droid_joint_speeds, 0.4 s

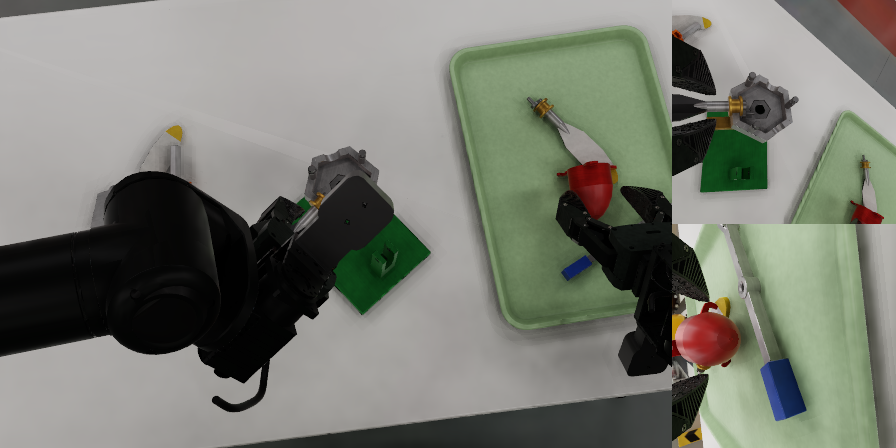R joints 2 -63 37 -111 106 -6 31, 476 -299 38, 79 8 -61, -2 99 11, 67. L joints -88 44 -96 -127 120 49 62, 413 58 202, 53 -18 -83, -70 -64 -31, 24. Camera 151 55 1082, 28 -3 -96, -10 -99 0

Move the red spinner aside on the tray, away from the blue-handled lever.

[-0.06, 0.07, 0.02, 0.09, 0.03, -0.03, -0.03, 0.28, 0.00, 0.00, 0.00, 0.00, 0.00, 0.00, 0.00, 0.74]
